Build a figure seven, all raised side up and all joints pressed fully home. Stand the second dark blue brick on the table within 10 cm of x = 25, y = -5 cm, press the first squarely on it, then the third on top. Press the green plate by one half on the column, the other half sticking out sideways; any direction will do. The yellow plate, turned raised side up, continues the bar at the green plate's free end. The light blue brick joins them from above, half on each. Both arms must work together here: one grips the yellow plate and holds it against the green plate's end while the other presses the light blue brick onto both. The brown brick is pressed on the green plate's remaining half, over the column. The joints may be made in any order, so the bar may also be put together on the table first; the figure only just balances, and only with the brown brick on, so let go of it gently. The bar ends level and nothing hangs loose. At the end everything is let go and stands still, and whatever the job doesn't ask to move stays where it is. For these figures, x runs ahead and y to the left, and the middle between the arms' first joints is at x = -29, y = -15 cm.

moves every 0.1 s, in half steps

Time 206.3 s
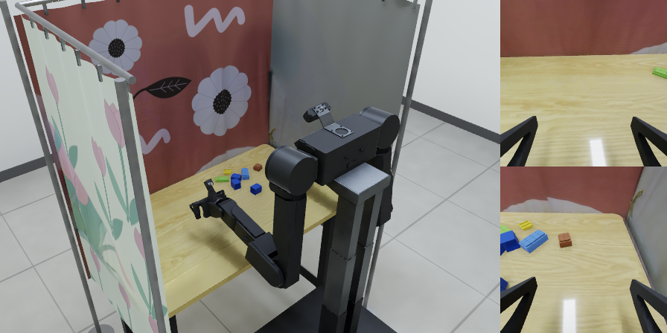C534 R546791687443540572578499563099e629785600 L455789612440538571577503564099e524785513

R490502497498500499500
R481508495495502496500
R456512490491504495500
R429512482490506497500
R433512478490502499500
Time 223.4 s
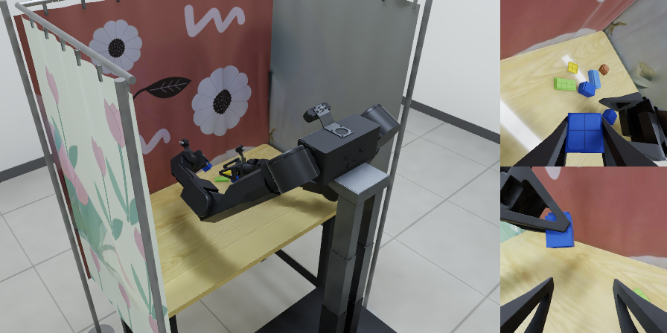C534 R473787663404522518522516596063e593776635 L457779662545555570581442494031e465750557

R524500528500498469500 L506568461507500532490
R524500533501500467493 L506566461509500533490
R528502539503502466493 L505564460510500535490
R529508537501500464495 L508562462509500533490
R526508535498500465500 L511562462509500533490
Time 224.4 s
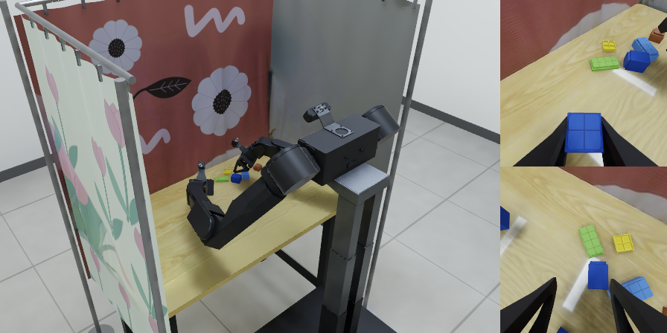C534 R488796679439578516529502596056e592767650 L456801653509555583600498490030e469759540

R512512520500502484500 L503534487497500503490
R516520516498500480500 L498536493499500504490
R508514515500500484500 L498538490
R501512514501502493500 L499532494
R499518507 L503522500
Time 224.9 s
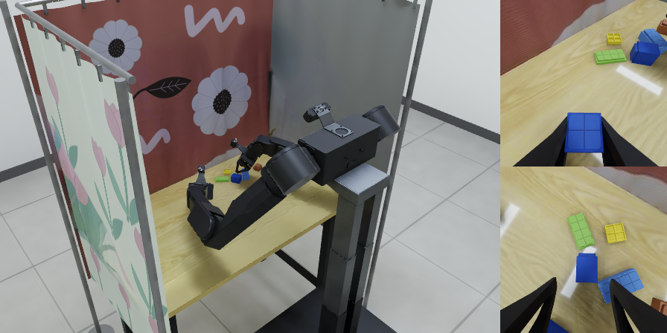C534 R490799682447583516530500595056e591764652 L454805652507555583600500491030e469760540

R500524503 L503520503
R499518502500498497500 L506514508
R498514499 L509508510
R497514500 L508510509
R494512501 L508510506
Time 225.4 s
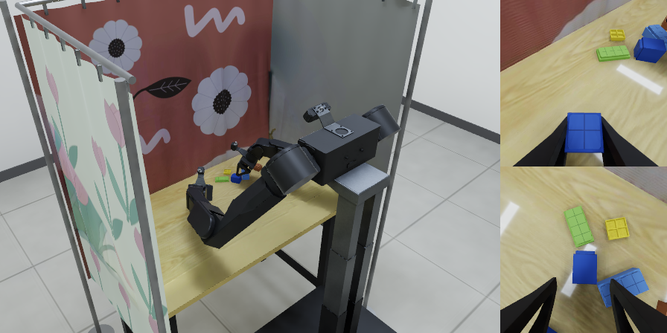C534 R491803683448584516530501596056e591764652 L454807653507555583600500492030e469759541

R496512499 L506510505
R494506498 L509508505
R493500496 L509508505
R493498496 L511506506
R493498496 L509506505
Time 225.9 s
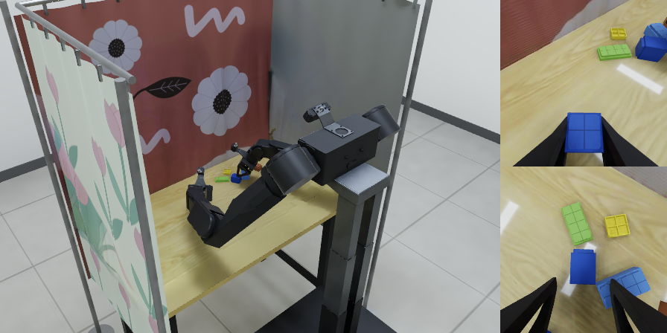C534 R491805683449584516530500595056e591764652 L454807653507556583600500491030e469759542

R491498495 L507504504
R494498498 L503504500
R497498500 L500502500
hold
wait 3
R497502500 L495504496
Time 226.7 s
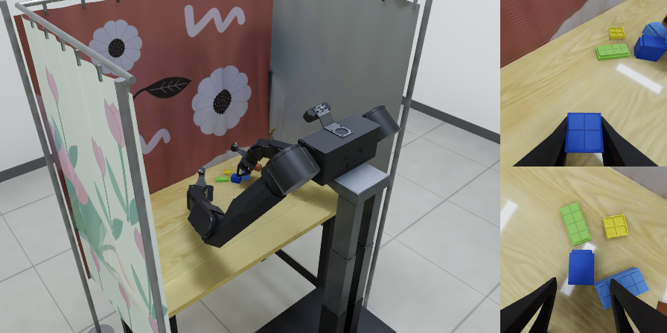C534 R491805684449584516530500595056e590764652 L455808653508556583600500491030e469759542

R496506499 L486508491
R491514498 L485512490
R488518498 L483510489497500503490
R487514494 L486506491
R488510493 L488504493
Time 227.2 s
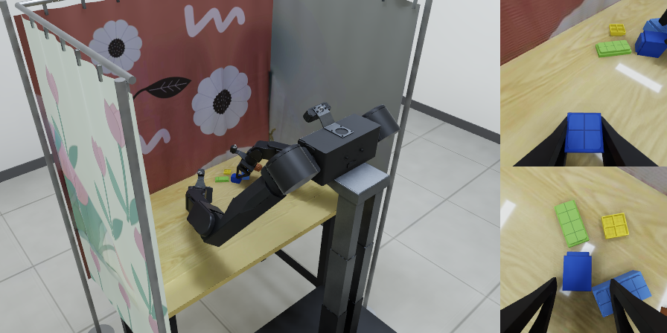C534 R490808685449585517530499595056e589763653 L454810653508555583599501490030e469759543

R486510491 L488506495
R488512493 L489508494
R489512491 L491508495
R491512492 L494506498
R492508494 L494504498
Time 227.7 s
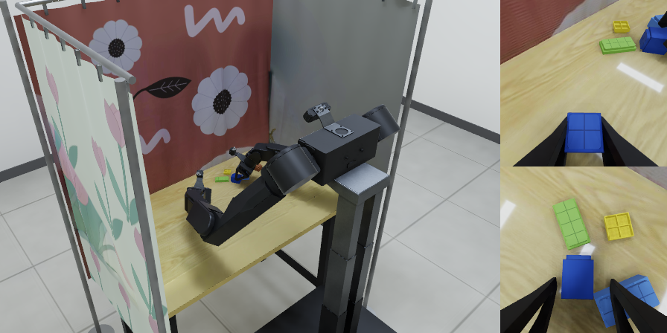C534 R489811685449585517530499595056e588763652 L452811652508556583600501490030e469758543

R492504494 L497504500
R491500492
R491498492
R491498490
R492498491
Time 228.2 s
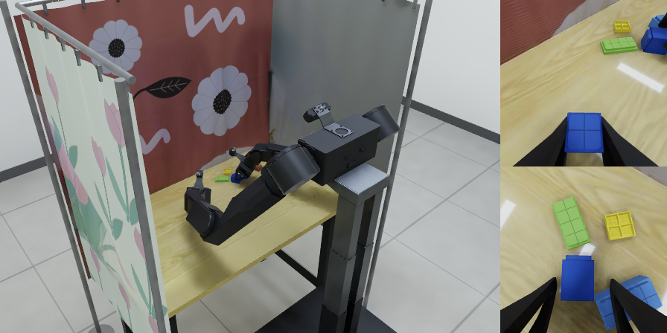C534 R489811685449585517530499595056e587763652 L452811653507556583600501490030e469758543

R494498492
R497498497
hold
hold
hold
R498500499500502500460 L500502497498500499540
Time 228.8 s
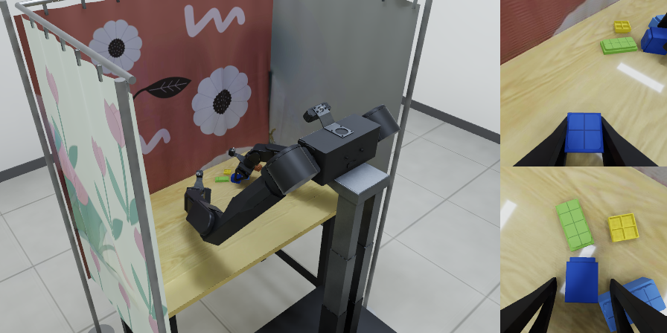C534 R488811684449584516530500595049e587763652 L452811653508556583600501490032e469758543

R500500500498502499460 L500502497498500499540
R500500497498500499460 L500500500501500498540
R500500500500500500470 L500498500501500498520
R502500501500500500470 L500498500500500500506
R502500501500500500470
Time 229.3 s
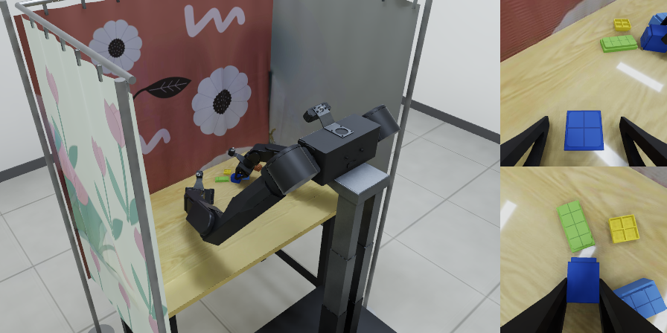C534 R488811684449584516530500595031e587763652 L452812652508556582599501490075e468758544

hold
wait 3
L498494499
L498488496
R503490503 L498470493
R503478503 L496460486
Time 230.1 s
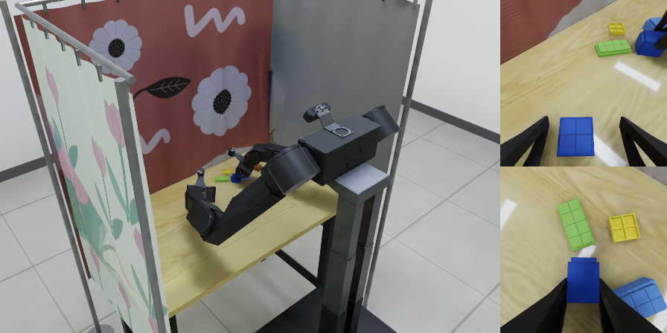C534 R488811684450585516530499595031e587763652 L454808653510556582599500488075e468758543

R507454504500502500490 L488448480
R507432504500504503490 L483450467
R520432507504512508490 L502464473495504506500
R544448510506520508490 L518474481490508509500
R569466505506526505490 L538490495484512510500
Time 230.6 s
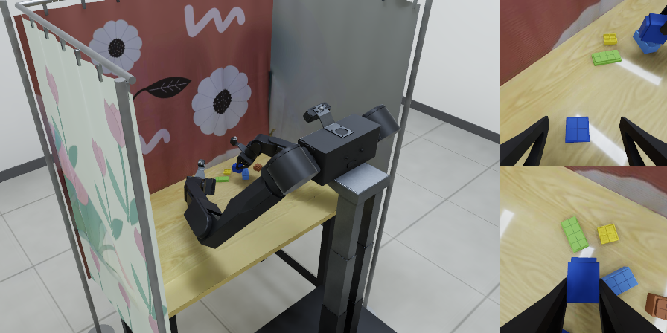C534 R492796684449583523540499592031e590765651 L455798651509561579599503486075e466757539

R578476500506530505490 L546496502481516510500
R555476499505520507490 L537504502485514508500
R551468498506520508490 L538492516487514510500
R564464504508528506490 L550494521483516512500
R557470500505522507490 L552492525490516509500
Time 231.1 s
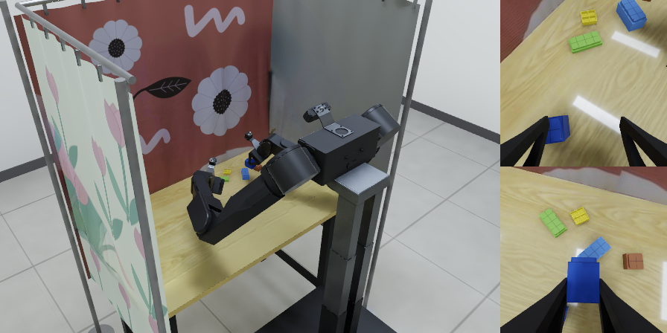C534 R505790683452580537560498580031e600773644 L465800651512575565596507474075e466756543

R560476500506522505490 L553496521487518510481
R569470505506530505490 L550504515480518512481
R560472500505522507490 L541498519485514511490
R558474499506522505490 L548496524487516510500
R570470504507530504490 L550504515480518512500
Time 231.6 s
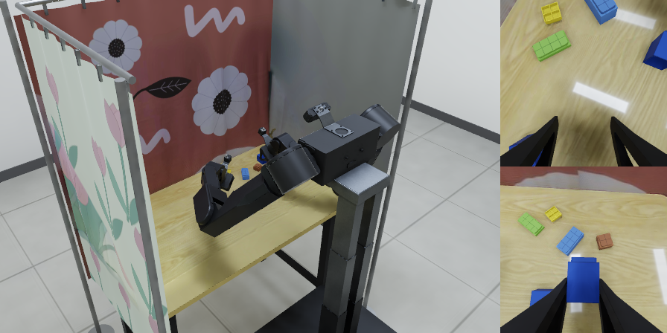C534 R517784684459576550575497566031e606776638 L475801654513584552592510461055e467755551

R555474499505522507490 L541502516484514510500
R555474496505522507490 L545502521485514508500
R567468501506530505490 L544508513478516511500
R552474497503522505490 L538506514482514509500
R549476494503520505490 L549502520482516509500e525496555
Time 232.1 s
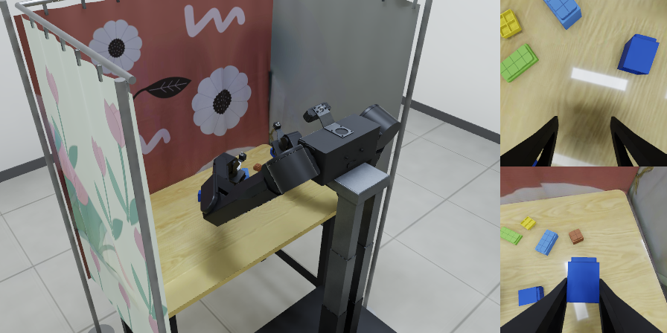C534 R531777684468572561588498548031e610779633 L487803657512593536584510447055e470753563

R558474499505526507490 L552510515476518514500e530490564
R546480494502520507490 L566512524474520512500
R528490492502512504490 L563508524473522514500
R511494493e491512467 L536504517484512507500
R504500493e487514463 L527506512486508507500
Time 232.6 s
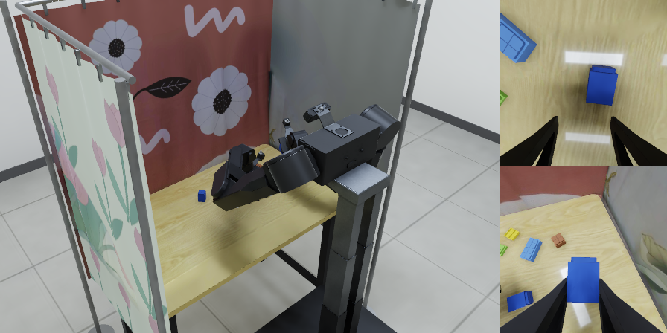C534 R541772685476569568594499534031e612781629 L502804661506599514573505432055e479749581

R502504491 L522512502482508509500
R504502495 L526510509484510510500e516464550
R504502498 L527500515492508504500e507462542
R504502498e491508474 L508500509492506509500
R503502497e487510469 L503506503492502506500
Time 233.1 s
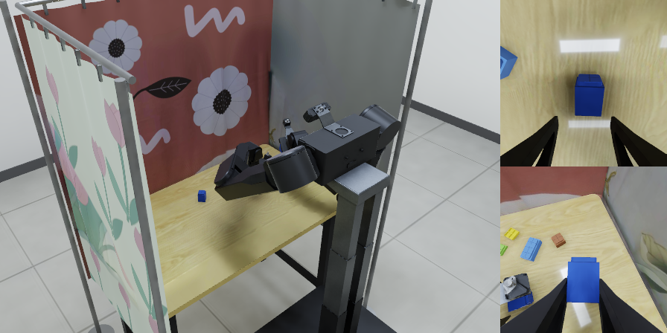C534 R541773685476569568594499534031e610782625 L507806662501600503568502427055e481743589

R499504494 L513506503492504504500
L513502506495504503500e504472524
L504504508e498468522
Re487506478 L486508504499502507500
Re485508474 L493516502
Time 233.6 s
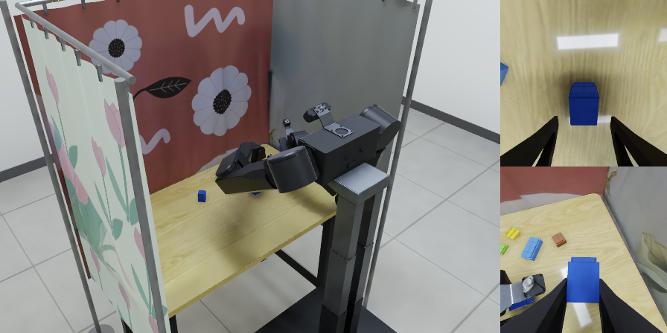C534 R541773685476569568594499534031e609783622 L509807663500600500566500425055e483740593

R501502496 L500516503
R498502496 L503510503e504488511
L503506500e501488508
L494500501
L492496504
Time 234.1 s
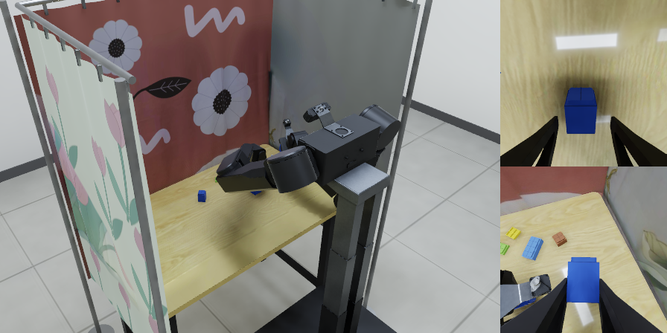C534 R541773684476569568594500534031e607784620 L510809663500600499566499425055e484739594

L492496504
L493498502
L493498502
L496500499
L496500499
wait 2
L499502502
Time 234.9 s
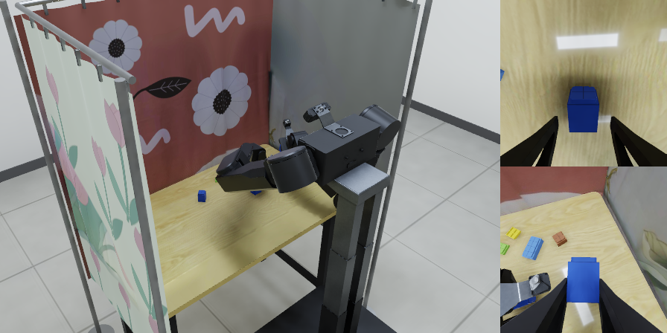C534 R541773684476569568594500534031e607784620 L510809663500600500566500425055e483738594

hold
L500508500
L502512501
L504516501e508488515
Re490504487 L512518502e513486519
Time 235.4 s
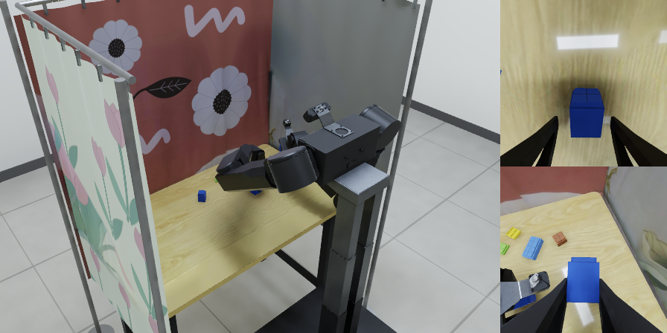C534 R541773684476569568594500534031e607784620 L509811663500600500567500426055e484738595

Re490504484 L512514505497504503500
L513514506
L515514507
L510514503
R503498503 L508514499
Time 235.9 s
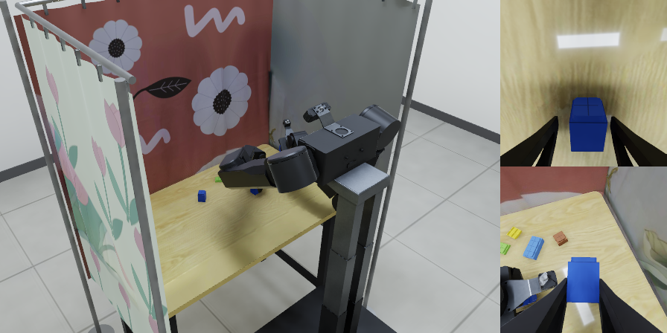C534 R541773684476570568594500534031e606784618 L510814664498600499567501425055e486736598

L511514499
L514512499
L514510499
L515510497
Re494502492 L513508497
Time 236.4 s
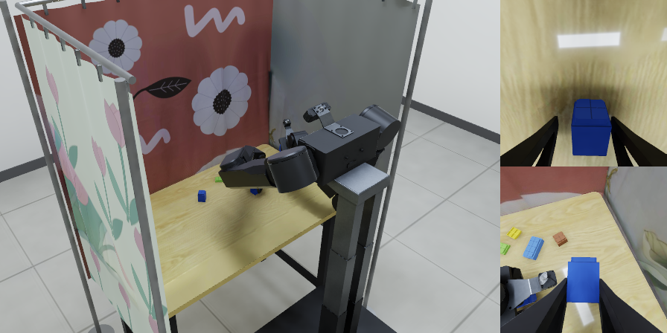C534 R541773684476569568594500534031e606784618 L509815665498600499567501426055e487736598

Re494502492 L515508497498502499460
L515508497498502499460
R494502495 L513506497498502499460
R495502496 L507504498498500499470
L503506497500500500470
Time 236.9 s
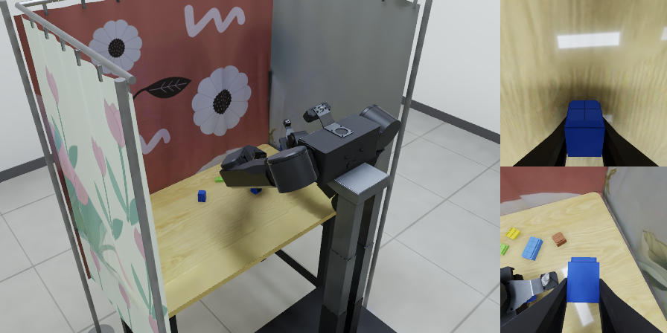C534 R541773684476569568594500534031e605785617 L510815665498600499566501425031e487736599

L503504497500500500470
L504504495
L504504495
L501504496
L503504497
L503488497
L503472500
R494500498502496501490 L499458504505498494490
R490502497503494503490 L480452509509494495490
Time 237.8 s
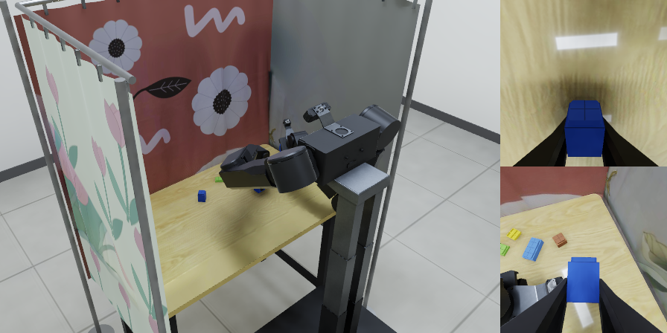C534 R541773684475568569594500534031e606785616 L514812664500600499565500424030e486737597

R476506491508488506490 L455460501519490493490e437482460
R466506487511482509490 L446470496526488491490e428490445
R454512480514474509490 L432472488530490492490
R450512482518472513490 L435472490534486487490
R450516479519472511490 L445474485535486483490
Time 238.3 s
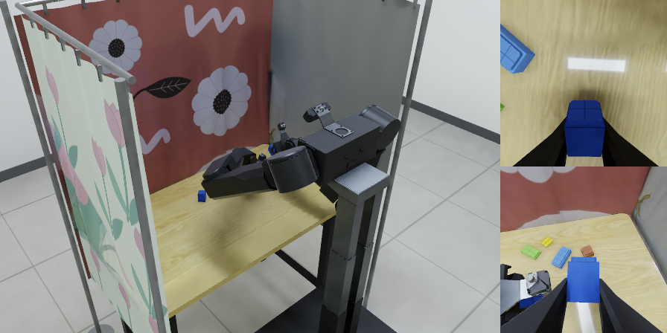C534 R528772680452553570585507553031e608785613 L503807663510597524574509433028e471738582

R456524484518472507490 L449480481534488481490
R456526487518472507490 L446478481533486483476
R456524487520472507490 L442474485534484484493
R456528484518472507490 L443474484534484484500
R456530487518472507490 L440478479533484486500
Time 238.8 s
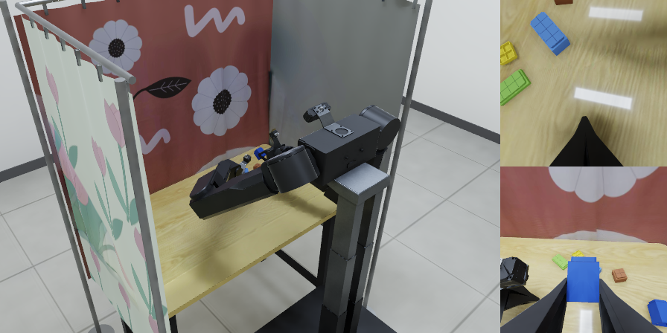C534 R514773674429532562567506574031e613785614 L492804659520582553583514446000e462742564

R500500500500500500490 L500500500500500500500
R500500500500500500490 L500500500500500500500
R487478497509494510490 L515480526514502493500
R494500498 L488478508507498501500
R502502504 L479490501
